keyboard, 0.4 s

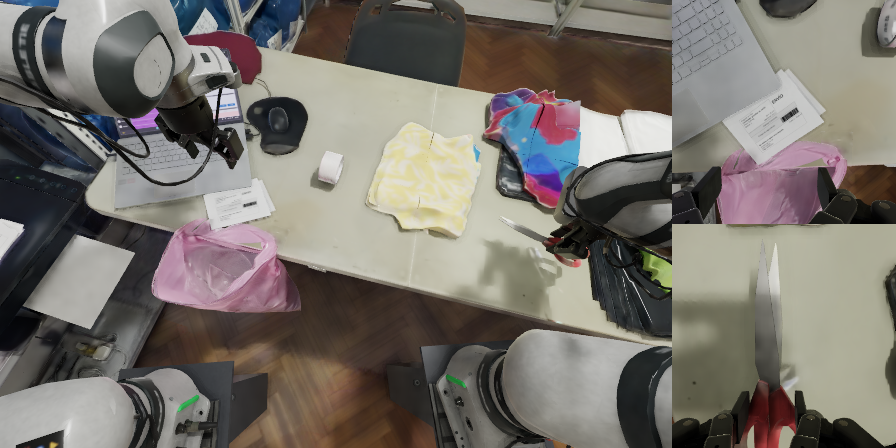R 527 619 240, 0 100 2, 51 -2 86, 42. L -231 501 364, 0 100 0, 96 0 -29, 81. Camera 717, 3 91 41, 100 -3 0

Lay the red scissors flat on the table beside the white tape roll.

R> x40 L> x1
